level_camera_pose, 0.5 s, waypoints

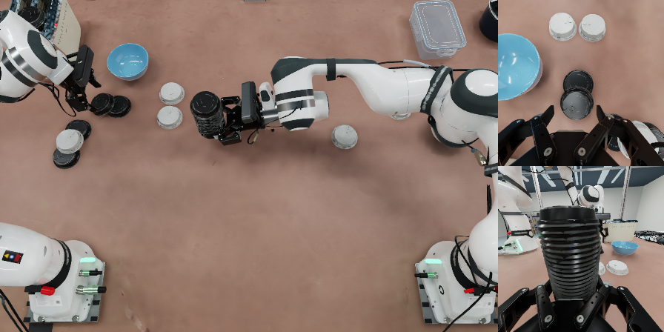R -135 953 507, -97 26 -1, -1 1 100, 84. L -500 991 618, 30 95 -3, 1 -3 -100, 88. Camera 1034, -1 93 36, 100 1 0
R466738377403526499499501600084 L375748405530595497501497400088

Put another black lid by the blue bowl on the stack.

R466738377403526499499501600073 L376754404534594496500496400089
